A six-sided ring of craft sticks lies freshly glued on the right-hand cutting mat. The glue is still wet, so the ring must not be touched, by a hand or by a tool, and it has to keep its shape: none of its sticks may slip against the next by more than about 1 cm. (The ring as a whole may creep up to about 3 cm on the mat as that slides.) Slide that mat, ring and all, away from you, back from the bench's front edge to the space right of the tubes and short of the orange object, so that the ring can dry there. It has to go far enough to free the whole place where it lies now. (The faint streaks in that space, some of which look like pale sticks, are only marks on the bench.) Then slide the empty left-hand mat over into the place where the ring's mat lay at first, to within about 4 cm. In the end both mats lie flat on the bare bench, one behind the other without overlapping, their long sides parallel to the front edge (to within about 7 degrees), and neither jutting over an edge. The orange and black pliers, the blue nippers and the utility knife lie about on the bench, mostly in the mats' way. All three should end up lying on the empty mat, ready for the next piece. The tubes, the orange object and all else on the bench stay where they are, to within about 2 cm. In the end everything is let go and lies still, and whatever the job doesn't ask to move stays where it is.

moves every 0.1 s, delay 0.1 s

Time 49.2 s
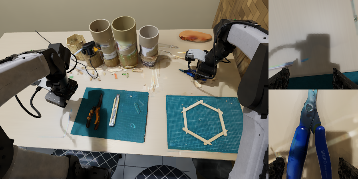C559 R560641352476597509534499594062 L419626317468595503535509593057

R500499500500500500483 L478486502482567488515
R500499500500500500488 L479487501483571487510
R500499500500500500478 L480491500484574486516
R500499500500500500478 L482495500484575485511
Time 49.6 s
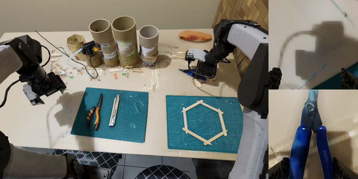C559 R560641352476597509534499594053 L410619317479598504580515558076

R501496499500500500460 L484498500487571485513
R502492499500500500460 L487499501490566485507
R503482498500501500460 L494501500493553487507
R503472496 L499504501495541489500
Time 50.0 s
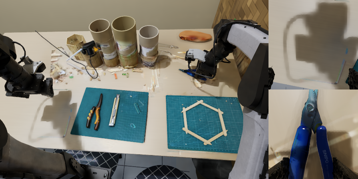C559 R560641352476597509534499594053 L401615316491600502600509498091

R493465493500506500490 L504507501496526492500
R483460490500511500490 L505509502497515493500
R462461485501519499490 L505509503498508495500
R445463481502524499490 L504509503499504496500
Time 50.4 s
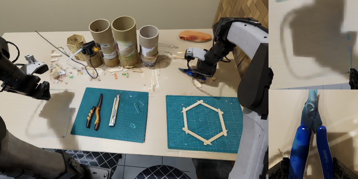C559 R557638350476597508540503592053 L401614315496600500596503471093

R435469481504530499490 L503509504499502496500
R434474488506534498490 L503509504499501496500
R439478488507538498490 L502508504499500497500
R443479487508541498490 L501505503
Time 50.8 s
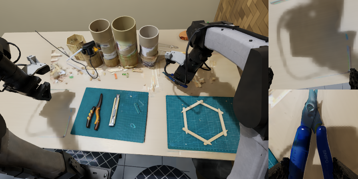C559 R534634340480598507559506581053 L402615315499600499595501469093

R446478482509543499490 L500501502
R448477480510543499490 L499500502
R452476475510544499490 L499500502
R454477471510544500490 L499500502
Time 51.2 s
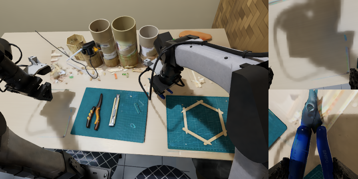C559 R514633328489599511582503557053 L402616315500600498595499469093

R459479465510544500490 L499500502
R462479461510544500490
R466481461510542501490
R469483461510541501490
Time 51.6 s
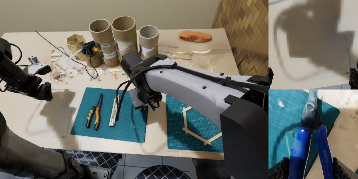C559 R497632312498599516596498527053 L402616315500600498595499469093

R480491469509536501490
R488499478508532500490
R501507493507524499490
R506514505506517499490
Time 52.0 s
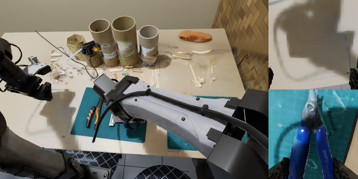C559 R487633300502598519600498499053 L402616315500600498595499469093

R508517511506511499490
R506517514506506499490
R504510515506504499490
R503503515507503500490
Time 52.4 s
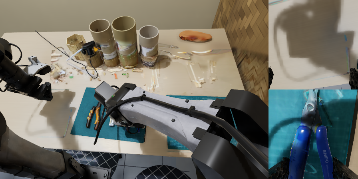C559 R489638298506598519599496489053 L402616316500600499595499469093

R503499514506502500490
R504498512506502499490
R505497511506502499514
R505498511505502498512
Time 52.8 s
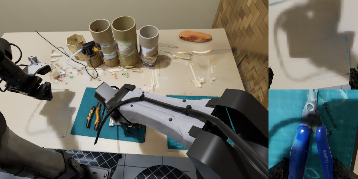C559 R488639299505598520599498489053 L402616316500600499595500469093

R506498511505502498516
R505498509504502499506
R504498507503502499500
R504499504
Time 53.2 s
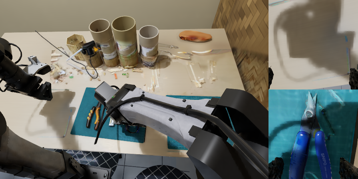C559 R489639301506597523599497488069 L402616316500600499595500469093

R502499502
hold
hold
hold
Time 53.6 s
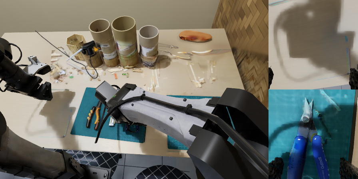C559 R489639302507597524599496487069 L402616316500600499595500469093

R500494498
R500488497
R501477494
R501467490499499501500
R516461481497499501500
R528458474496498502500
R546469463492498502507
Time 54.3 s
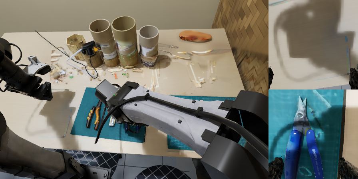C559 R492633300507597524599496486069 L402616316500600499595500469093

R563486452487497501507
R570499447483496500508 L503501499500505501500
R568501445482494501505 L505502499500510503500
R564499446483493503507 L513505497500523506488
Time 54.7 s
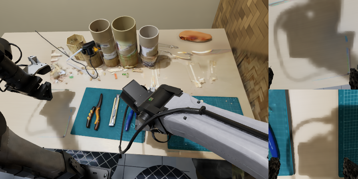C559 R512629289507598517599496483078 L402616316500600499595500468093

R563498445483492504505 L521507495499535510488
R563498444483491504507 L529508492497549514481
R562498443482490504505 L530505493497557517488
R558500444482489504506 L529505494495562519481
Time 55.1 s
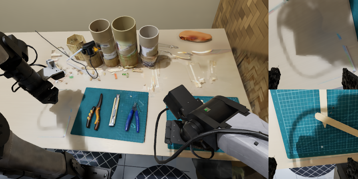C559 R535629276505600506598496482087 L410620315493600498579504439073

R554503444482488504500 L527507493492563520487
R539510452483487505500 L523509494490560520483
R526516459485486506500 L520511495489556519490
R509519474487486506500 L512516497490545516490
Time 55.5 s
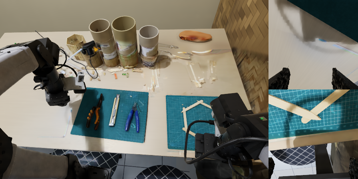C559 R554632264504600494598494481091 L421624313476597500527507404051

R500519486489488506500 L507521499492536514495
R494513499490490506500 L499525501495522510500
R493508507492493506500 L496528502497514507500
R493503509495496506500 L495526501497508505500
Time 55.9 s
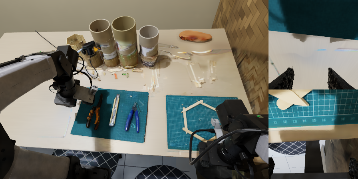C559 R557638259504598480599494490091 L424630314466594503494501400043

R493497512499497506500 L496521500498505504500
R493494512501498506500 L497512498499504503500
R493494509501498506500 L497508496498503503500
R492495506501498505500 L498506493497503503500
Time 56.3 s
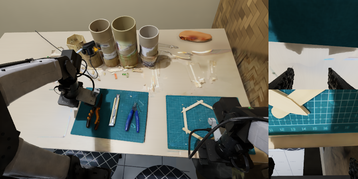C559 R557640260504597475599494491091 L424635316465594505491502400043

R492495505501498505500 L498505491497503503500
R492494505501498505500 L498505490497503502500
R493495504501498505500 L498505490497503502500
R494496501500499504500 L499503492497502502500
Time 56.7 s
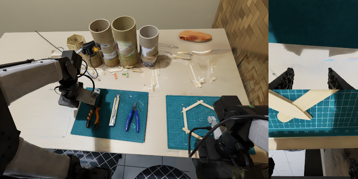C559 R557639262502597477600496492091 L424636315464593504490501400043

R496498497 L499500496
R498499496 L499499498
R500499496 L499499498
R500499496
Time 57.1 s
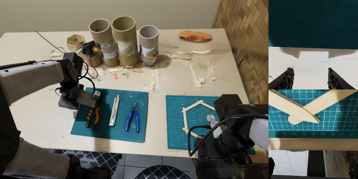C559 R556639262499597478600499493091 L423636314463593503489499401043

R501499497
R501499498
hold
hold
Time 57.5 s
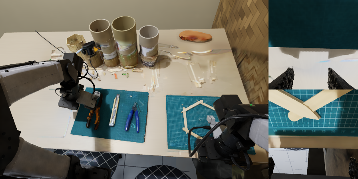C559 R555639262499597476600499493091 L423636314463593503489499401043

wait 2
R501501502499500499500
R501503503
R502506505497500499500
R502509507496500499500
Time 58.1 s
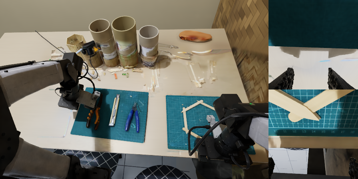C559 R555639262499597475600499493091 L423636314463593503489499401043

R503510510496499499500
R503511514497499500500
R504511515
R504510515501499499500
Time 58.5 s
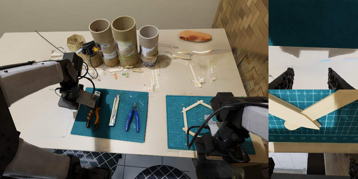C559 R556641262499594467600499493091 L423636314463593503489499401043

R503508511
R502506509
R502506508
R502505507
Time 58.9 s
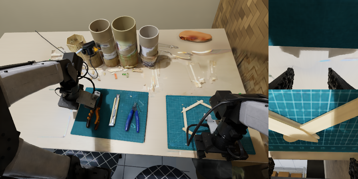C559 R556642264498594466600499493091 L423636314463593503489499401043

R502505507
R502504506
R502504505
R502504505
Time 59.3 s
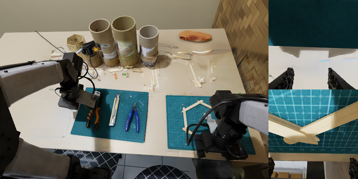C559 R556642264498594466600499493091 L423636314463593503489499401043

R502504505
R502504505
R502504505
R502504505
R502504505
R502504505
R502504505
R504506511500498500500
R505509517499497500500
R505511522
R506512527503497500500
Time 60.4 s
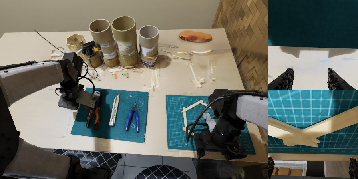C559 R556642264498592460600499494091 L423636314463593503489499401043

R506513531507497500500
R506513536510497500500
R506514539512497500500
R506514543513497500500
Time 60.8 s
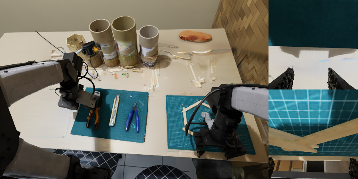C559 R556642265498588453600499494091 L423636314463593503489499401043

R505515545513497500500
R504517546513498500500
R504517547514498500500
R503517548514499500500
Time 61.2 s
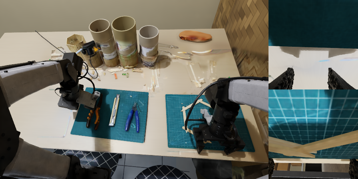C559 R557642268498586449600499495091 L423636314463593503489499401043

R503518550515499500500
R503519550515500500500
R503519549514500499500
R503519549514500499500
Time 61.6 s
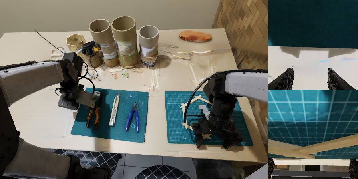C559 R557642273498585447600499496091 L423636314463593503489499401043

R502520550514500498500
R502520550514500498500
R502520549514500498500
R503520549514500497500
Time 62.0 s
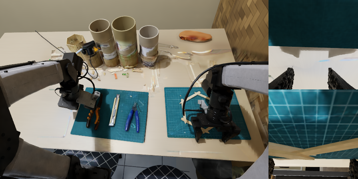C559 R558642278499584445600499496091 L423636314463593503489499401043

R503520549514500497500
R502520548514501497500
R502520548513501497500
R502521548513501497500
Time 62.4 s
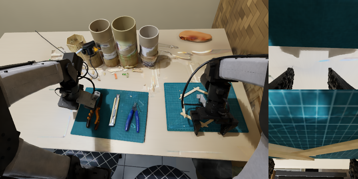C559 R558642285499584445600499497091 L423636314463593503489499401043

R502521548513501497500
R502521546513502497500
R502521547513502497500
R502521546512502498500
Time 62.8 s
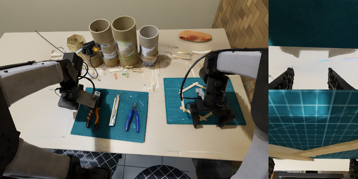C559 R559642291499584446600499497091 L423636314463593503489499401043

R502522546511502498500
R502522545511502497500
R502522545511502497500
R502523544511503497500
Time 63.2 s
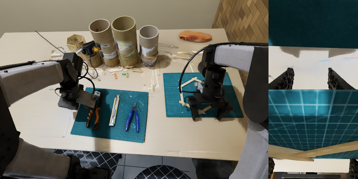C559 R559642299499584446600499497091 L423636314463593503489499401043

R502523543511503498500
R502523541510503498500
R502523542511503498500
R501523542512502497500
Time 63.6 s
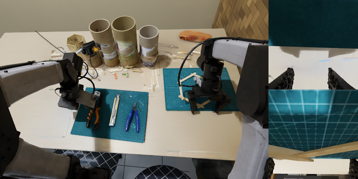C559 R559642306500585447600499497091 L423636314463593503489499401043

R501523541512503497500
R502523541513503498500
R502522541514503498500
R502522542515503497500
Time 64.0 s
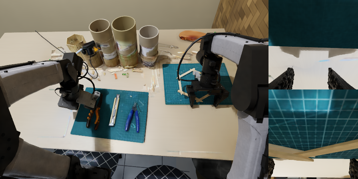C559 R560642312500587450600499497091 L423636314463593503489499401043

R502522542515503497500
R502521542514503498500
R502521541514503498500
R502521541514503498500
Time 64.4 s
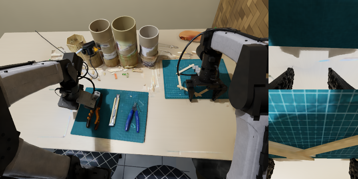C559 R560642319500590457600499497091 L423636314463593503489499401043

R502521539514503498500
R502520539514503497500
R502520540513503498500
R502520540512503498500
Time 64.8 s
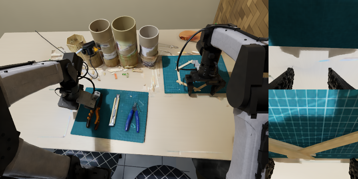C559 R560642326500593463600499497091 L423636314463593503489499401043

R503520537512504498500 L501504500
R502520532511504498500 L503507500
R500505504507504499500 L503511499
R499489480504504500500 L504514500
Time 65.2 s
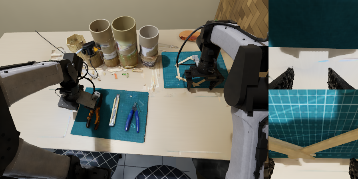C559 R560642332500595469600499497091 L423636313463593502489498401043

R499482479505503500500 L503515503
R499475484505503500500 L502515507
R499464495509503500500 L502515508
R499455494511503500500 L502515507
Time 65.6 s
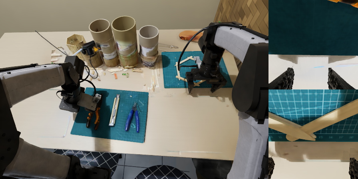C559 R560639328500596473600499496091 L424638312463593502488497401043

R499462492508503500500 L502513506
R499474493505503500500 L501510506
R499488493 L501509505
R499496491498503500500 L501509505
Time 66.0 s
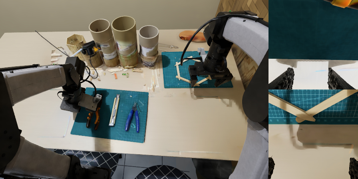C559 R560629329501599483600499496091 L424640313463593503488498401043

R499496491498503500500 L501508504
R499497491498503500500 L501504503
R499496492 L501504503
R499495494 L501504503
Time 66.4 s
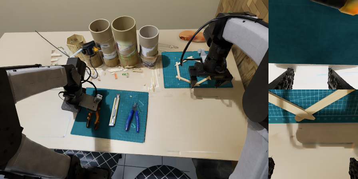C559 R560630328501598482600498495091 L424641313463593502489498401043

R499493496 L501503502
R499494497 L500503502
R499496497 L500503501
R499499497 L500503501
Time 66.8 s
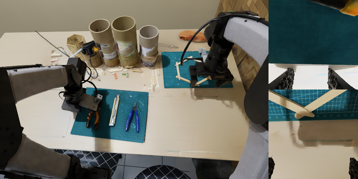C559 R560628327501598483600498493091 L424641313462592502489498401043

R499500497 L500503501
R499501498 L500503501
L500503501
L500503501
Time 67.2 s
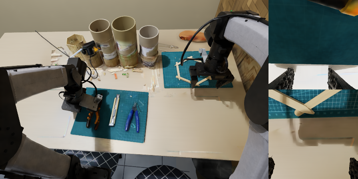C559 R560628327501598482600498493091 L424641313462592502489498401043

L500503501
R503496500502499500500 L505507498499501496500
R506491499505499500500 L510510495497501494500
R514478498512499500500 L515510496497501493500
R523466501519499499500 L521509496498501493500
R532453506527499498500 L527510497498502491500
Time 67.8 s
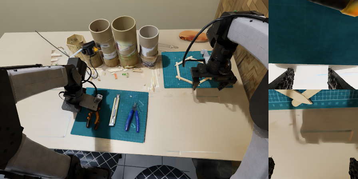C559 R562625323500599483600498492091 L424641313462592503490498401043

R536446511533498498500 L531510498498503488500
R537446513534497497500 L533511495496502485500
R538446514535496497500 L536512494495502482500
R534451517533495497500 L543511496497503484500
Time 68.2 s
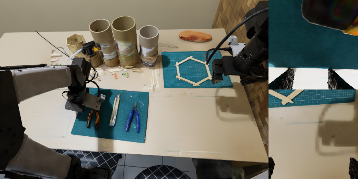C559 R573607319502600509599499489091 L427641314461592504488499401043

R531455518531495497500 L548510498498503486500
R523465520525494497500 L551510498499502488500
R517474521521494497500 L550510497499500489500
R510484521515495497500 L548509496499498490500
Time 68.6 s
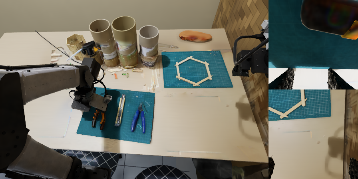C559 R581594318504595532599500489091 L434641315461592508482500402043

R507490520512495497500 L547509495499498491500
R506492520510496497500 L548509493498497490500
R506492519509497497500 L548509491498496488500
R506492518509498497500 L548509490497496487500
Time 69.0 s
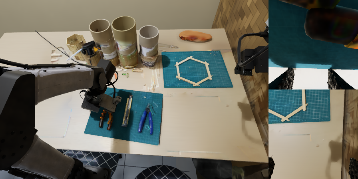C559 R582593318503593536600501491091 L443641315457590511479502402043

R506492518509498497500 L548509489497496486500
R506492517509498497500 L549509488497495486500
R505494513507499498500 L549509487496495486500
R504496509505500499500 L550509487496495486500
